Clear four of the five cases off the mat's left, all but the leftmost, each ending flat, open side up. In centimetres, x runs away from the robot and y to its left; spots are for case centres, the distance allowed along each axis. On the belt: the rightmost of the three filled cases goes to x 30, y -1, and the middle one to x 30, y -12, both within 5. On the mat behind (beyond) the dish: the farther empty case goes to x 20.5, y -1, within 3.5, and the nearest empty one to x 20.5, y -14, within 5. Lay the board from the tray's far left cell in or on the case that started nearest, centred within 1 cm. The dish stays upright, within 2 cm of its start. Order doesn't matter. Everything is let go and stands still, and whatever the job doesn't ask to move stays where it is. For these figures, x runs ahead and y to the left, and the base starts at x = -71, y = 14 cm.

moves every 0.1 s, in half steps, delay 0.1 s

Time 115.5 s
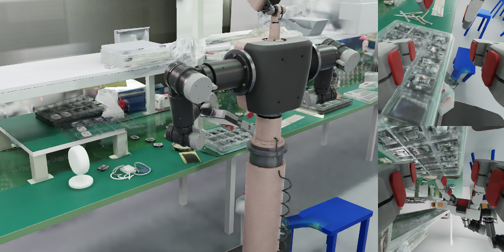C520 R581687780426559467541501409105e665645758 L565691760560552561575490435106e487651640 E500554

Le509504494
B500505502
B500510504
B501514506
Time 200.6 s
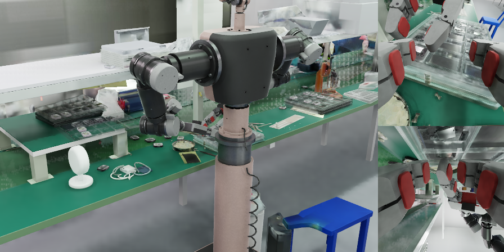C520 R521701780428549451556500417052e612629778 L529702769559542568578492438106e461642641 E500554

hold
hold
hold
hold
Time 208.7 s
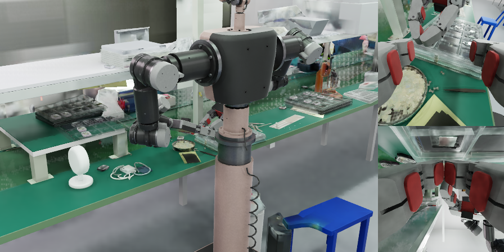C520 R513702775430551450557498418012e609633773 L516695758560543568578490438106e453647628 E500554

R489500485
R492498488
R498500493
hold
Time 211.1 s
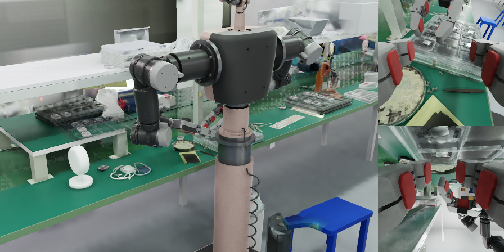C520 R521700778430551450558498418051e613632776 L517695757560543567578489438106e454647628 E500554

R500500500500502500505
hold
hold
R500500500500500500507
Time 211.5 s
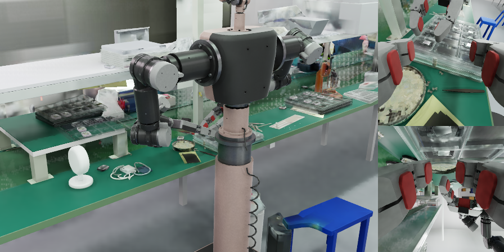C520 R521699779430551450557498418055e613632776 L517695757560543567578489438106e454647628 E500554

hold
hold
hold
hold
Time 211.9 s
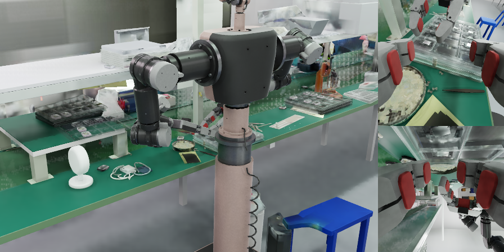C520 R521700779430551450557498418056e613632776 L517695757560543567578489438106e454647628 E500554

hold
hold
hold
hold
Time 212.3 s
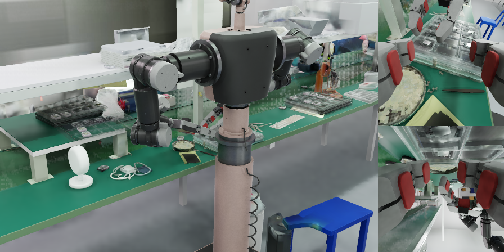C520 R521700779430551450557498418055e613632776 L517695757560543567578489438106e454647628 E500554

hold
hold
hold
hold
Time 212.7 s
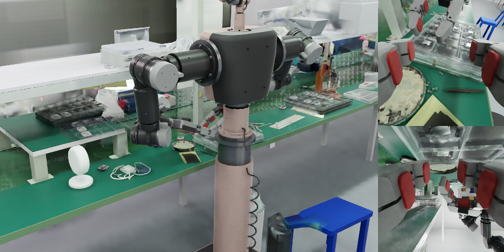C520 R521700779430551450557498418052e613632776 L517695757560543567578489438106e454647628 E500554

hold
R500500500500500500505
hold
hold
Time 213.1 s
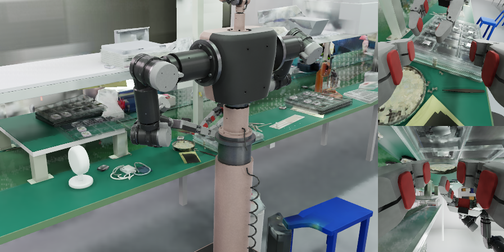C520 R521700779430551450557498418050e613632776 L517695757560543567578489438106e454647628 E500554

hold
R500498500500500500505
hold
hold
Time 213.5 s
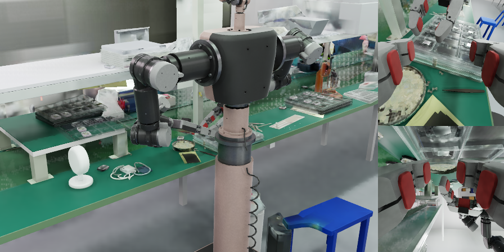C520 R521699779430551450557498418050e613632776 L517695757560543567578489438106e454647628 E500554

R500500500500500500505
hold
hold
hold
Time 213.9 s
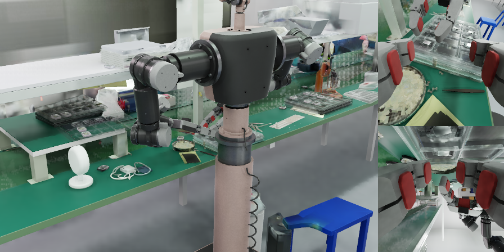C520 R521699779430551450557498418051e613632776 L517695757560543567578489438106e454647628 E500554

hold
hold
hold
R500500500500500500505
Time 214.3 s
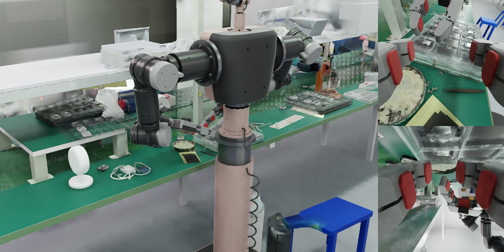C520 R521699779430551450557498418055e613632776 L517695757560543567578489438106e454647628 E500554

hold
hold
hold
hold
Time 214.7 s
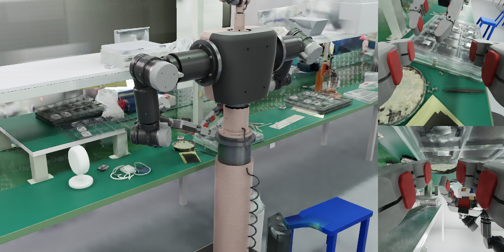C520 R521699779430551450557498418056e613632776 L517695757560543567578489438106e454647628 E500554

hold
hold
R500500500500500500505
hold
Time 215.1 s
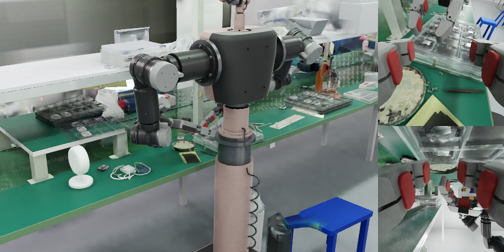C520 R521699779430551450557499418055e613632776 L517695757560543567578489438106e454647628 E500554

hold
hold
R500500500500500500505
hold
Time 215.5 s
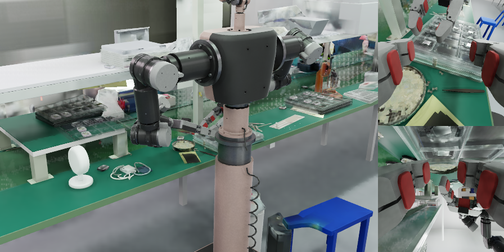C520 R521699779430551450557499418053e613632776 L517695757560543567578489438106e454647628 E500554

hold
hold
hold
hold
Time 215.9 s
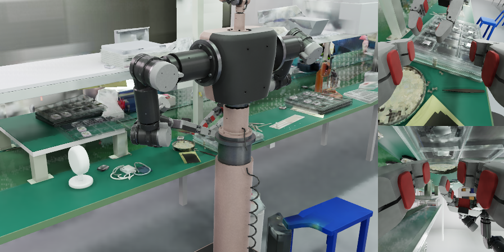C520 R521699779430551450557499418051e613632776 L517695757560543567578489438106e454647628 E500554

hold
hold
hold
hold
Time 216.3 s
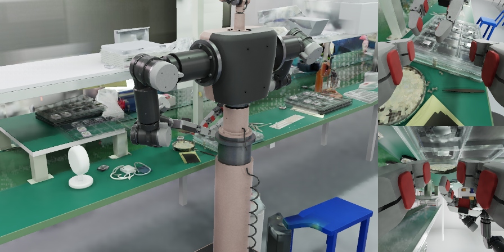C520 R521699779430551450557499418050e613632776 L517695757560543567578489438106e454647628 E500554

hold
hold
hold
hold
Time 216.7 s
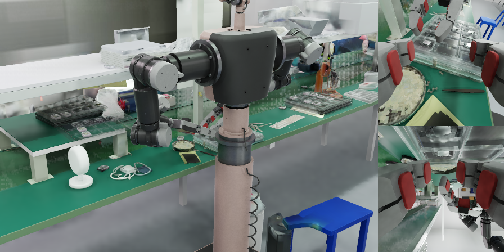C520 R521699779430551450557499418050e613632776 L517695757560543567578489438106e454647628 E500554

hold
hold
hold
hold
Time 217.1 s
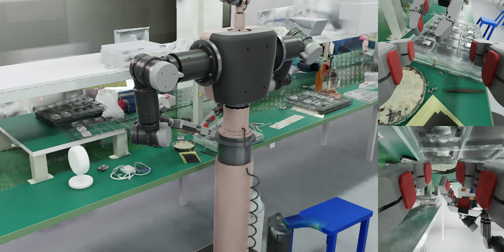C520 R521699779430551450557499418053e613632776 L517695757560543567578489438106e454647628 E500554

hold
hold
hold
R500498500500500500505
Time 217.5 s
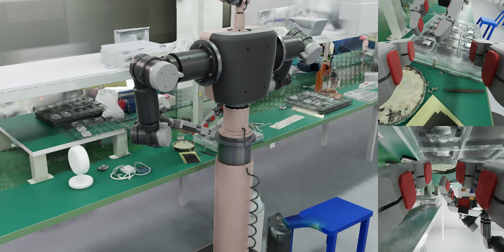C520 R521699779430551450557499418056e613632776 L517695757560543567578489438106e454647628 E500554

hold
hold
hold
R500500500500500500505
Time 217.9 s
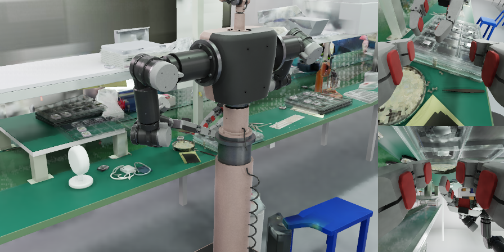C520 R521699779430551450557498418056e613632776 L517695757560543567578489438106e454647628 E500554

hold
hold
R500500500500500500505
hold
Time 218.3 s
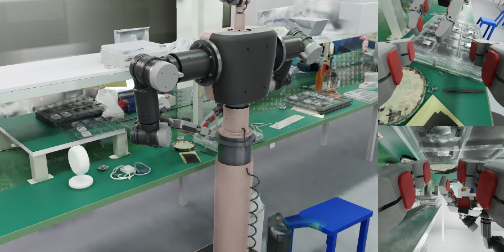C520 R521699779430551450557498418056e613632776 L517695757560543567578489438106e454647628 E500554

hold
hold
R500500500500500500505
hold
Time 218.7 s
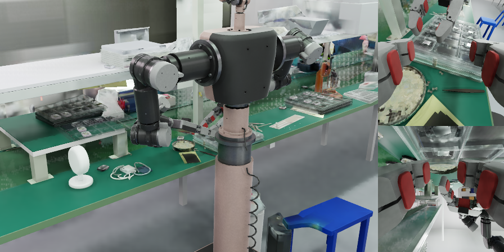C520 R521699779430551450557498418055e613632776 L517695757560543567578489438106e454647628 E500554

hold
hold
hold
hold
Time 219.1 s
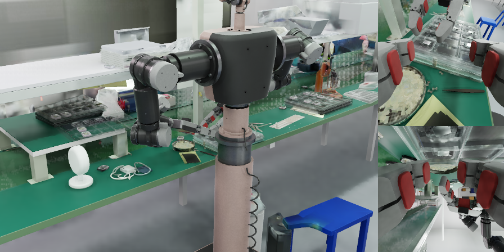C520 R521699779430551450557498418052e613632776 L517695757560543567578489438106e454647628 E500554

hold
R500500500500500500506
hold
hold
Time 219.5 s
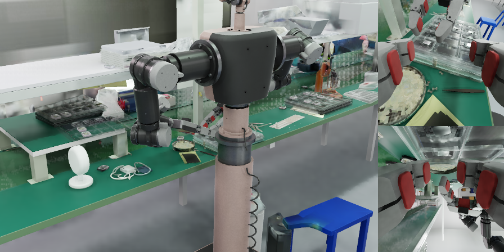C520 R521699779430551450557498418050e613632776 L517695757560543567578489438106e455647628 E500554

R503502503 L518506512
R505504504500498500500 L535512524
R504508501 L542512527
R502508501 L542510527
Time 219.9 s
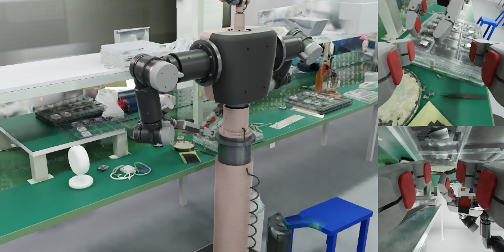C520 R522701779430551450558498418049e613631777 L523698761560544567578489438106e458646632 E500554

R500506500 L535520524
R498504499 L527528517
R500504500 L517518511
L509516505
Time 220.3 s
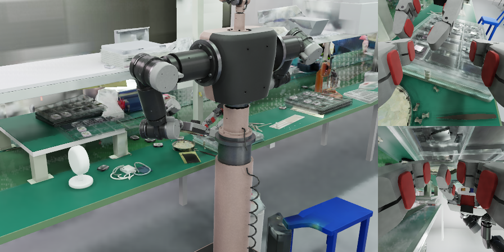C520 R521701779430550450557498418053e612630777 L529701766560543568578491437106e462644637 E500554

L506508505
L506506505
L509504505
L509502505
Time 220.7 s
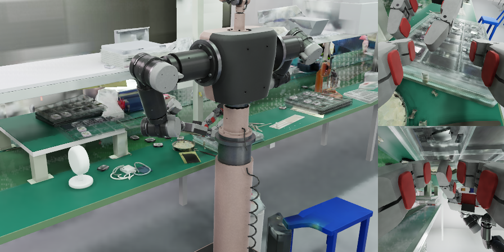C520 R521701779430550450557499418053e612630778 L530702768560543568578491437106e463643639 E500554

L506502502
hold
hold
hold
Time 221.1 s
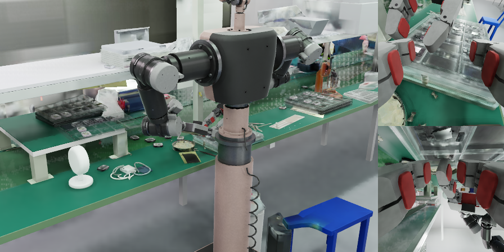C520 R521701779430550449558499418053e612630778 L530702768559543568578491438106e463643639 E500554

R500494500
R500486503
R505492504
R508500506
R506506505 L502502501
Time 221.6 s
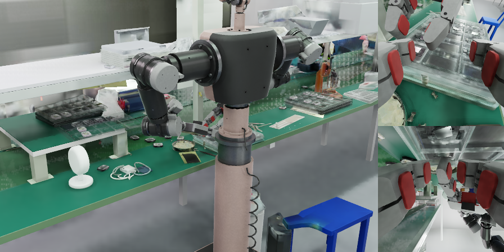C520 R523701779431551449558498419053e612630778 L530702768559542568578491438106e463643639 E500554

R502510501
R500506500 L502500501
L503500500
L504496501
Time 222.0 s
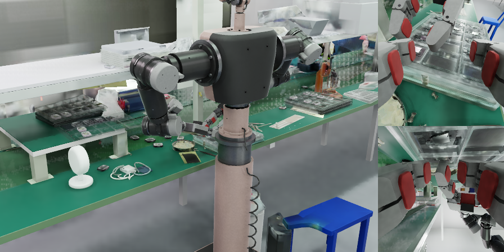C520 R522702779430550449558498419053e612629779 L530702768559543568578491438106e464643640 E500554

L504492501
L506488502
L507488504
L509488505
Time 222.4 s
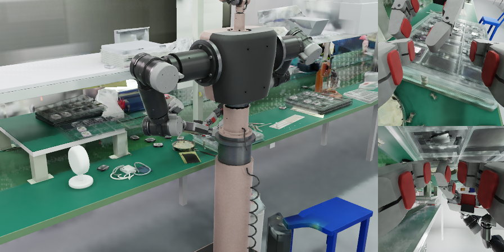C520 R522702779430550449558498418053e612629779 L531701768559544568578490439106e464643640 E500554

L511486506
L509486505
L509486505
L509490505
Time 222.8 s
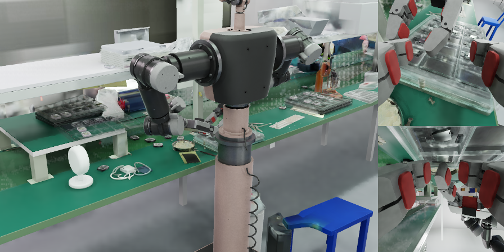C520 R522701780430550449558498418053e612628779 L532698770559544568578490439106e466643640 E500554

L506490505
L506492505
L507494504
L506494502e496500499
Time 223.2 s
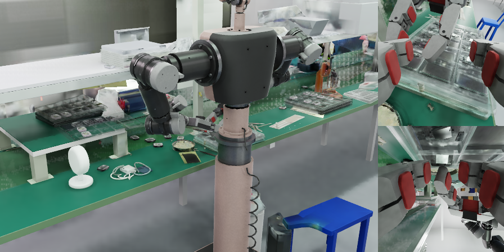C520 R522701780430550449558499418053e612628779 L534696771559543568578490438106e466642641 E500554

L506494502e493500499
L506496502
L503498503
hold
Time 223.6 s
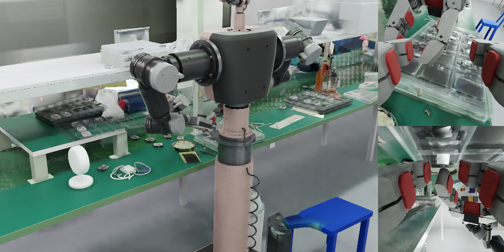C520 R522701780430550449558499418053e612628779 L535695771559543568578490438106e466642642 E500554

hold
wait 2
R499498502
R497496503
R497496503
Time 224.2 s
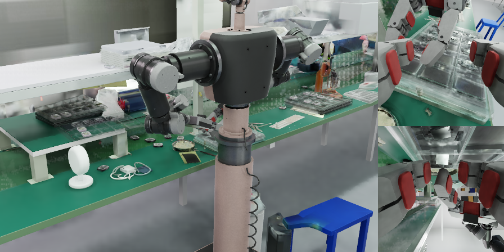C520 R522702780430550449558498418053e612628779 L535695771559543568578490438106e466642642 E500554

R497496503
R497498503
hold
hold
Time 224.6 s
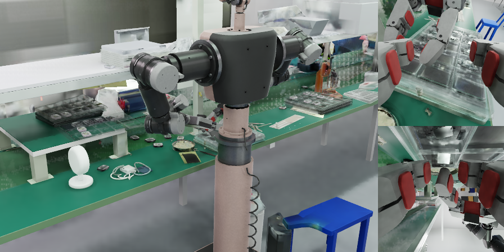C520 R522701780430550449558498418053e611628780 L535695771559543568578490438106e466642642 E500554

hold
hold
R497496500
R496494499
R495498496500500500496
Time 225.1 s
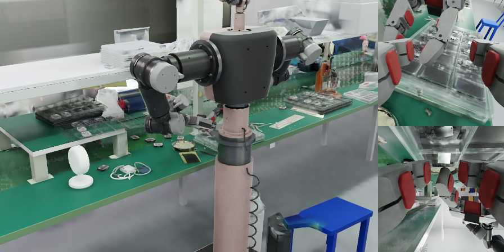C520 R521700781430551450558499418053e611628780 L535695771559543568578490438106e466642642 E500554

R493500496
R495502496
hold
hold
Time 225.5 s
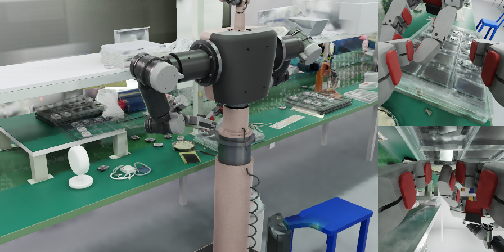C520 R521701780430551450558499418046e611628779 L535695771559543568578490438106e466642642 E500554

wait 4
R500502500
R501504498
R501502498500500500492
R501500498500500500492
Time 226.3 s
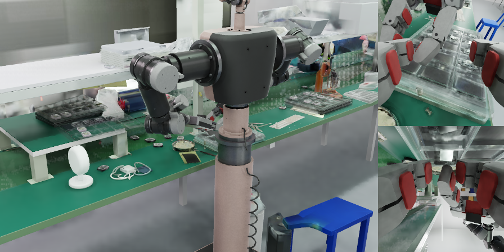C520 R520701780430550449558499418038e611628779 L535695771559543568578490438106e466642642 E500554

R500500500500500500505
R500500500
hold
hold
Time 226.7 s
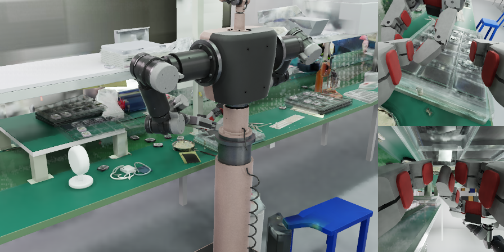C520 R520701780430550449558498418034e611628779 L535695771559543568578490438106e466642642 E500554

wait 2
L498492499
L500486497
L495482496
L491482495
L485478493
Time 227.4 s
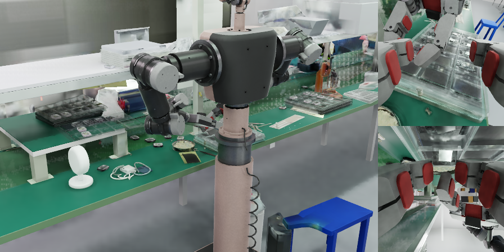C520 R520701780430550449558498419034e611628779 L534692770560543568578489438106e465643640 E500554

R498500499 L480476489
R497496497 L470478480
R495492496 L462482474
R494484495 L459484474
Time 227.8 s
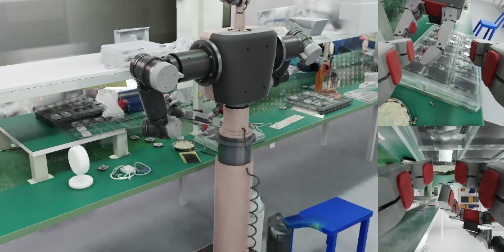C520 R520700779430551449558498418034e611629778 L529687766560543568578490438106e462645636 E500554

R492478494 L459490471
R489472491 L464496475
R486466489 L467500478
R486470491 L482500488e500506484
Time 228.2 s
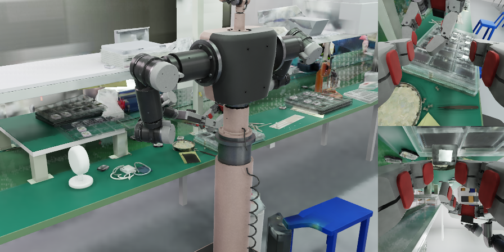C520 R518694778430551449558498418034e612632776 L521686761560543568578490438106e457646632 E500554

R489472494 L495500496e512506492
R495484496
R498496499
R500498500
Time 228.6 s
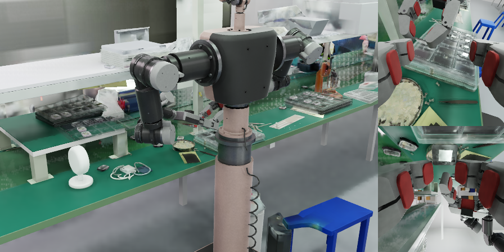C520 R516691777430551449558498418034e612634774 L520686760560543567578489438106e458647630 E500554

hold
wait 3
R487502503501510496500 L464496484501490506500
R475502505502518491500 L428492464500482510500
R461504507504528485500 L413488452501480511500
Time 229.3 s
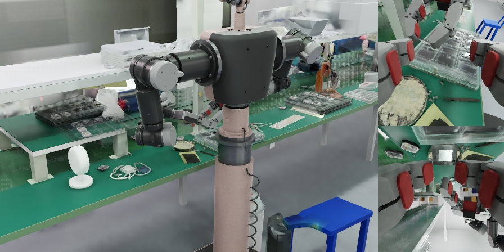C520 R514691778429554455552497414034e611637768 L513685757553545571582493443106e459649624 E500554

R447506511507538482500 L402492446500478513500
R444506511507540482500 L422494457500482510500
R441504509505540484500 L447498470499488507500
R438514516507540482500 L473498486500494503500
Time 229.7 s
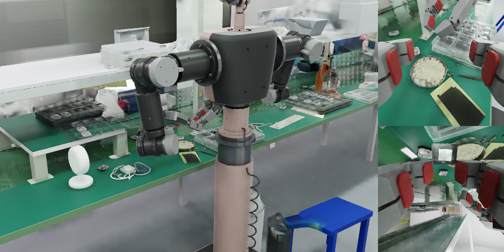C520 R503693782427566481522496402034e604644753 L495683748540549578589500455106e461652612 E500554

R429516517507540482500 L494500495
R427524520505540481500
R428532529505542481500
R438524516504530488500e457484480
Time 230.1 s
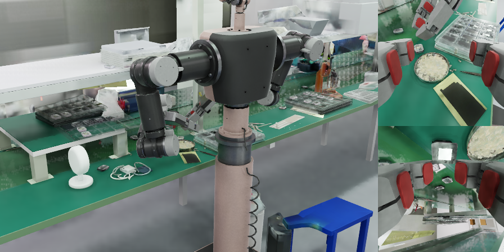C520 R488699789436576507488499401034e592644741 L495684747539549578589500455106e461653610 E500554

R455522507503520490500e479490506
R481512510504510493500
R496500499
hold
